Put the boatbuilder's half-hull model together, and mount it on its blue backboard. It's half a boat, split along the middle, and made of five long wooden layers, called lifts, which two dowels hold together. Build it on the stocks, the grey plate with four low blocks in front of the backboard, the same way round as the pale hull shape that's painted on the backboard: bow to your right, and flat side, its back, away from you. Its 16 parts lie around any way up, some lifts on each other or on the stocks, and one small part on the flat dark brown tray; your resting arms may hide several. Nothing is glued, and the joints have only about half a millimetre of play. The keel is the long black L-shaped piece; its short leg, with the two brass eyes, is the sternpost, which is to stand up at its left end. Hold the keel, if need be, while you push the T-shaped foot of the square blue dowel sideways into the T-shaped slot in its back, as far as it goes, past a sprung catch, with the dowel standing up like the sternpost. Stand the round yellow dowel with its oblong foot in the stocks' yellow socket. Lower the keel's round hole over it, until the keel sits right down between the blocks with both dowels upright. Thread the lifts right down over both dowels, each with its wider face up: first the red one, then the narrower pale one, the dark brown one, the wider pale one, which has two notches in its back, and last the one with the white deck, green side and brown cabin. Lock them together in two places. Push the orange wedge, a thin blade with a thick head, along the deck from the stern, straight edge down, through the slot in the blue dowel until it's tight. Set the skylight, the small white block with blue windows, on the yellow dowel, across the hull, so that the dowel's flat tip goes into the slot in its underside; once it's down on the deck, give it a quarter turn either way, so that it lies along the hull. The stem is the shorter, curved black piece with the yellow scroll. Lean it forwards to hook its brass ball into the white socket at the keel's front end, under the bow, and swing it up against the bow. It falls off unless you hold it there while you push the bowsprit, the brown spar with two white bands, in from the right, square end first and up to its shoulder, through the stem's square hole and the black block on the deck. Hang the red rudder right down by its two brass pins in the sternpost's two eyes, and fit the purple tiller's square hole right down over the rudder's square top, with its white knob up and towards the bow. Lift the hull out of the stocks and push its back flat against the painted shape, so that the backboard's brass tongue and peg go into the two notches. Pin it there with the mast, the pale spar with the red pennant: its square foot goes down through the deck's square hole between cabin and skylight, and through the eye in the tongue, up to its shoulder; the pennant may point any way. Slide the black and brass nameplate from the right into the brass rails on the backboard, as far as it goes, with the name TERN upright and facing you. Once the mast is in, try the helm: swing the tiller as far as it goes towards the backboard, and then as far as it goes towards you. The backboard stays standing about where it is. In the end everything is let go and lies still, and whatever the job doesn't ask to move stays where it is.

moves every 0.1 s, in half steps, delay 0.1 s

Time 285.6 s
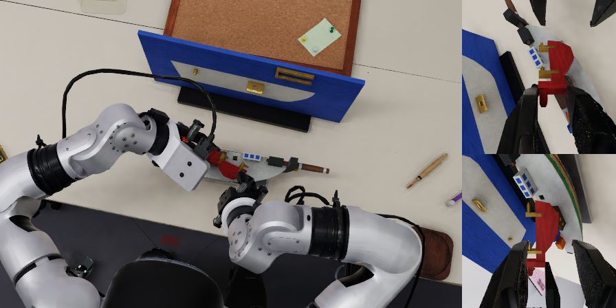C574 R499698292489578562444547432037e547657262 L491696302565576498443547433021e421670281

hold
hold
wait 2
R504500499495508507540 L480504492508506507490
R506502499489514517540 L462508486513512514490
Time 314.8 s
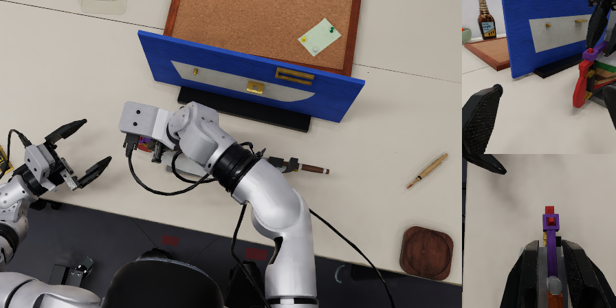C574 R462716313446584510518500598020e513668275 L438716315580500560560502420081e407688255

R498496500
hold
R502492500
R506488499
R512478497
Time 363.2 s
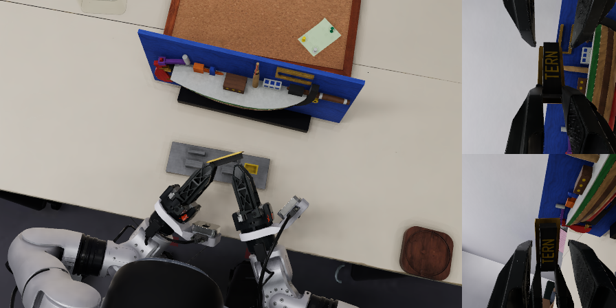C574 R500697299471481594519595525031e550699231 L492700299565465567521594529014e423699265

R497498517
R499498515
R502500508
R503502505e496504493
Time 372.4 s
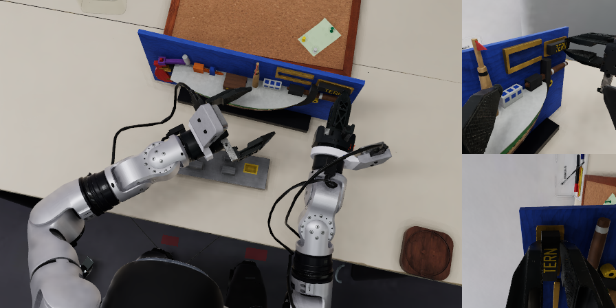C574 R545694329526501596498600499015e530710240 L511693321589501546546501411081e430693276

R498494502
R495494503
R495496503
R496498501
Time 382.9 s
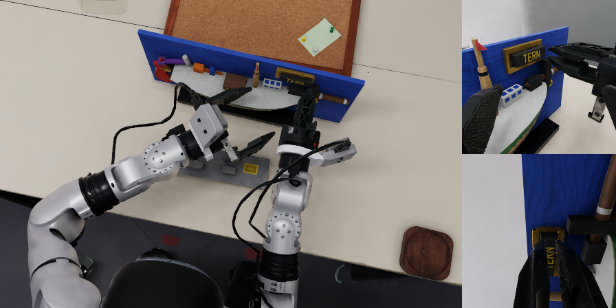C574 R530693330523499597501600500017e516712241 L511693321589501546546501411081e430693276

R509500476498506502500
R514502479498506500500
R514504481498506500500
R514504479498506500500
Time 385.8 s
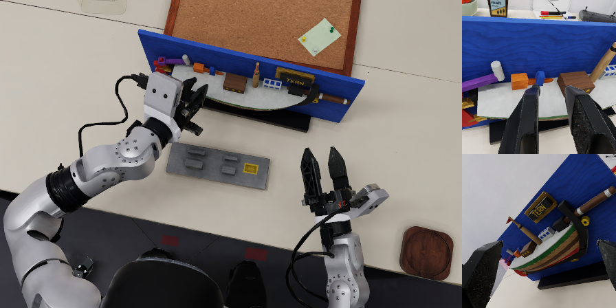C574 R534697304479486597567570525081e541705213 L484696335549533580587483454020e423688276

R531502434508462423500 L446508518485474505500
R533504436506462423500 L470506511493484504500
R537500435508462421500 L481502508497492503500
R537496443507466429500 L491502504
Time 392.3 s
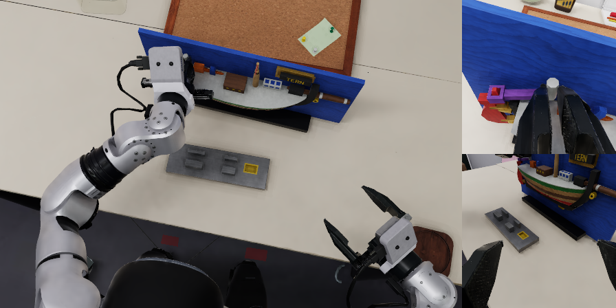C574 R543700283438519576577500563081e554685205 L479700348513544589598483494007e436688282

L498508498502508500493
L498508492504520499493
L496510491504524499493
L497510488504530499493
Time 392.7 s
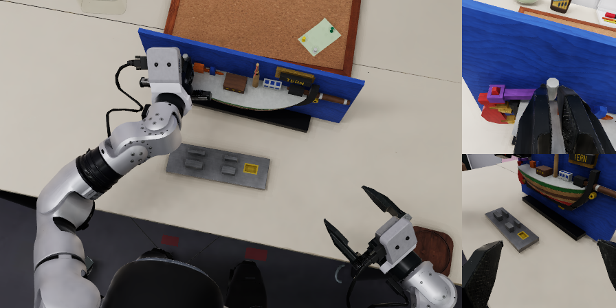C574 R543700283438519576577500563081e554685205 L479700348519542589598482488007e434688281

L499510484504532501493
L496510482504534501493
L496510482504534499493
L497510484504534499493
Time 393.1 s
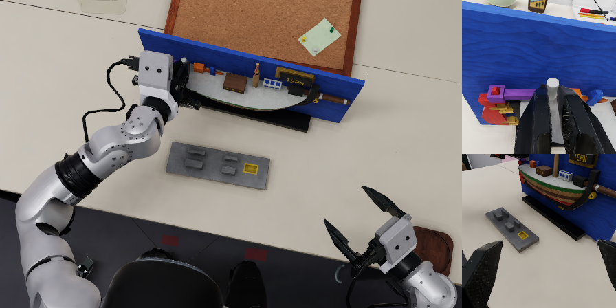C574 R543700283438519576577500563081e554685205 L478700346535538585593483469007e426687279

L495512485504534499493
L497512484504530499493
L495510487502526500493
L496510489500522500493
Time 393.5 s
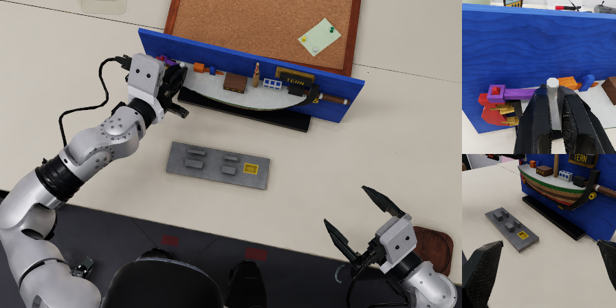C574 R543700283438519576577500563081e554685205 L478700344551534579586484451007e421685276

L496512489500520500493
L496512493500512500493
L497512495498508498493
L497510497
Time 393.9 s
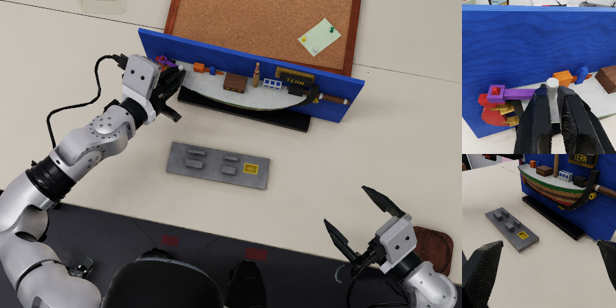C574 R543700283438519576577500563081e554685205 L477700342559533574581485443007e419684275

L497510497
L497512497
L497510497
L500500500500500500493
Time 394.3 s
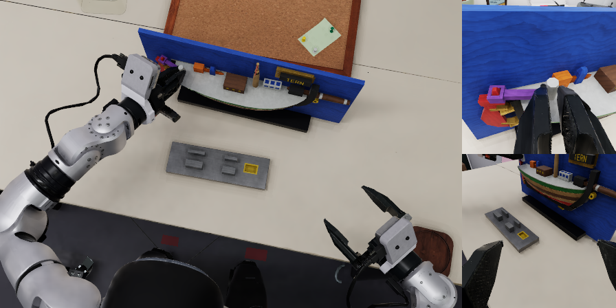C574 R543700283438519576577500563081e554685205 L477700342560532574580485442007e419684275

hold
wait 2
L500502500500500500514
L500502500500500500513
L498500500500500500510
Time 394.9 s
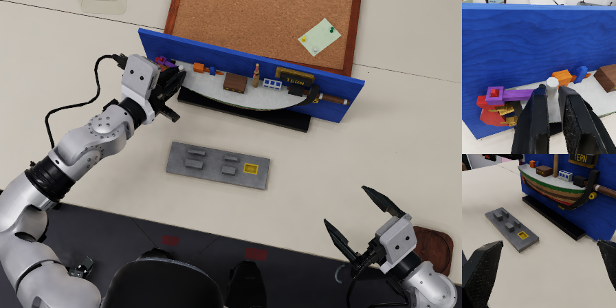C574 R543700283438519576577500563081e554685205 L477701342560532573580485441014e419684275

L497498503
L497498503
L497498503
L497498503
hold
L493496495
L490492490
L488490480
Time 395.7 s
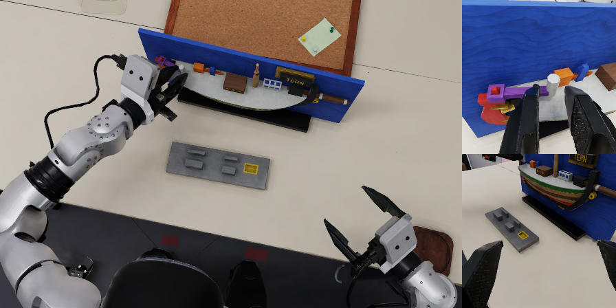C574 R543700283438519576577500563081e554685205 L476701342559533573580485442019e418684274

L489486478
L491488479
L494488483
L495490485
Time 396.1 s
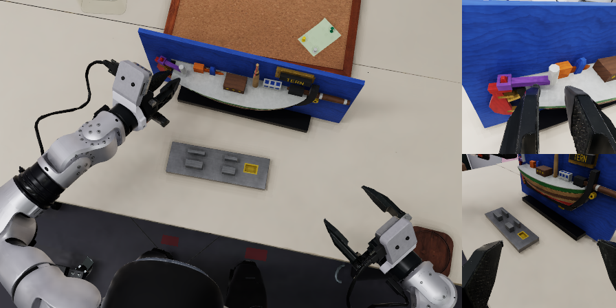C574 R543700283438519576577500563081e554685205 L474699339559533573580486442019e415683272

L493490485
L495490485
L493490485
L497492488
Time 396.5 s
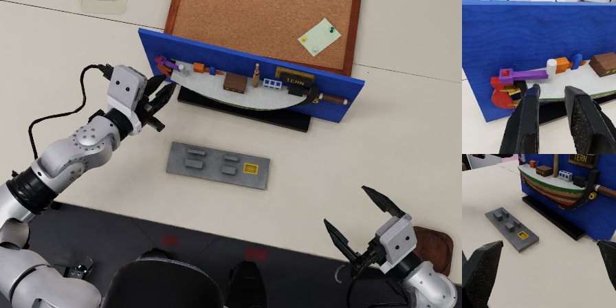C574 R543700283438519576577500563081e554685205 L472698337559533573580486442019e413682270

L499494494
L502496498
hold
hold
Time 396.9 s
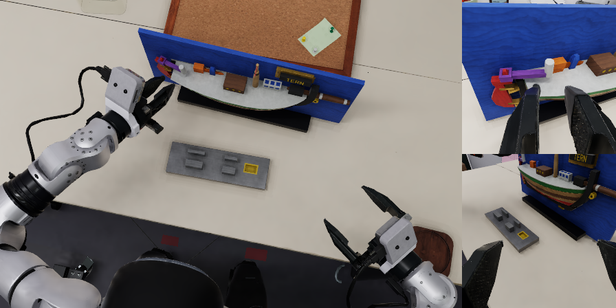C574 R543700283438519576577500563081e554685205 L472698336560533573580486441019e412681269

L489500486502506498540
R500500502 L476502474505512497540
L463500463510520498540
L460492457514526497528
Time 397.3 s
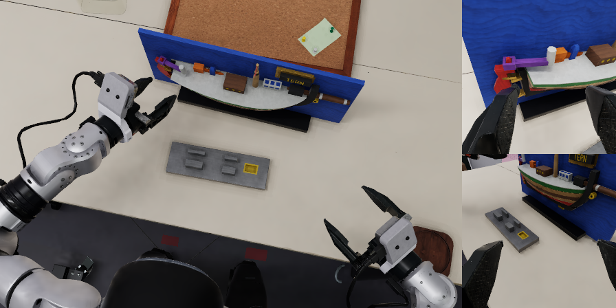C574 R543700283438519576577500563081e554685205 L468699333563532571577485438059e409680265

L444488440518534498516
L435492424520540498505
L428484419524542497500
L428476421528540496500
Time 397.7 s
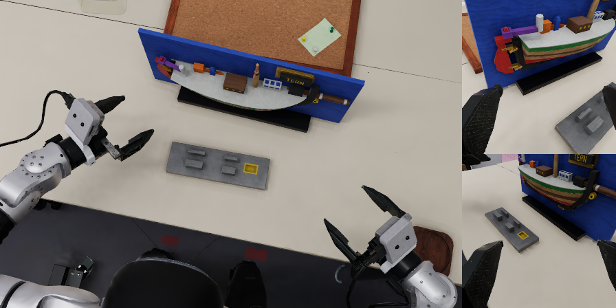C574 R543700283438519576577500563081e554685205 L457702320576529559564488424081e402673255

L434476430526534497500
L442480437522528499500
L456482456518520500500
L465486471513512501500
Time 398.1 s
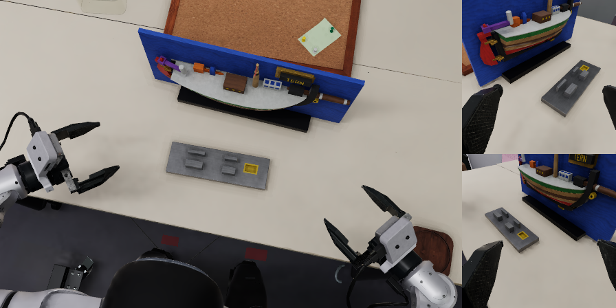C574 R543700283438519576577500563081e554685205 L446700307587522544546497411081e400667247

L479492486506506501500
L487500495
L492500502
L492504502
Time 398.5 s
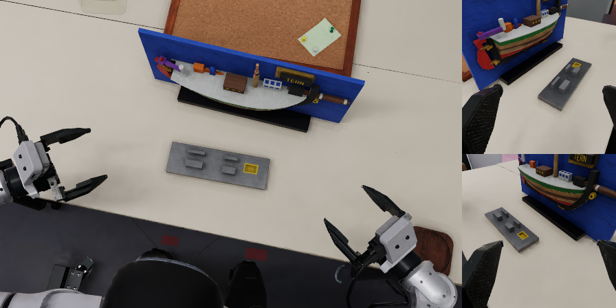C574 R543700283438519576577500563081e554685205 L444698304589520541541501409081e400665246

L492504502
L492506500
L494506499
L496504501
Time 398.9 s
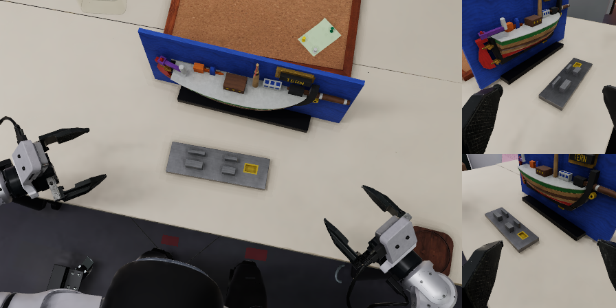C574 R543700283438519576577500563081e554685205 L443698304589520541542501409081e400665246

hold
hold
hold
hold
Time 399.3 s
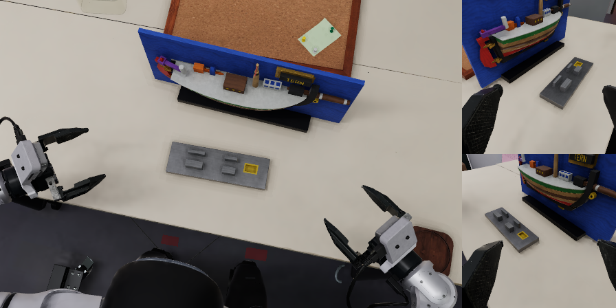C574 R543700283438519576577500563081e554685205 L443698304589520542542501409081e400665246

hold
hold
hold
hold
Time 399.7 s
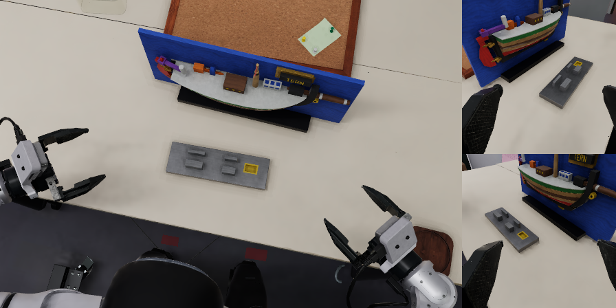C574 R543700283438519576577500563081e554685205 L443698304589520542543500409081e400665246

hold
hold
hold
hold
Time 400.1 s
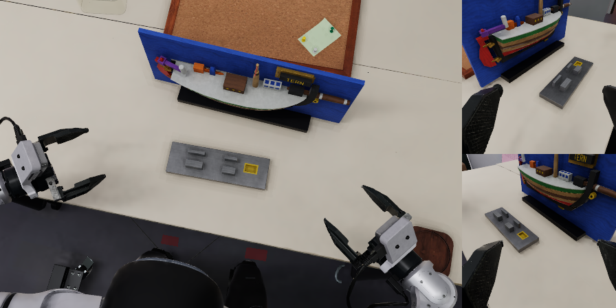C574 R543700283438519576577500563081e554685205 L443698304589520542543500409081e400665246

hold
hold
hold
hold
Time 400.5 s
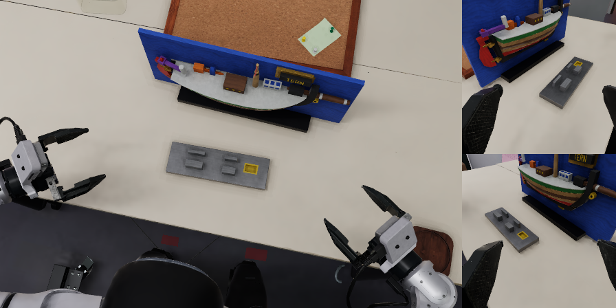C574 R543700283438519576577500563081e554685205 L443698304589520542543500409081e400665246

done
